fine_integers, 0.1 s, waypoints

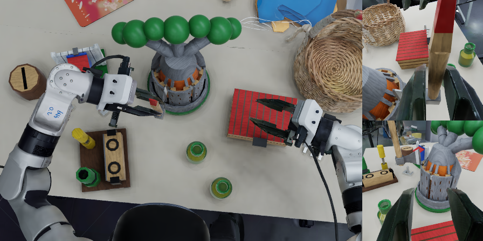R 303 -143 190, 32 94 -14, 95 -32 0, 32. L 292 43 206, -9 -93 -36, -98 14 -11, 14. Camera 96 -14 917, 24 2 -97, 7 -100 0
30260,-14303,18976,-15722,-11187,-13569,3204,29221,4269,20578,13126,-16308,10251,1409

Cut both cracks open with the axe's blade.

30202,-14295,18959,-15695,-11119,-13549,3300,29886,4070,20324,13197,-16257,10159,32
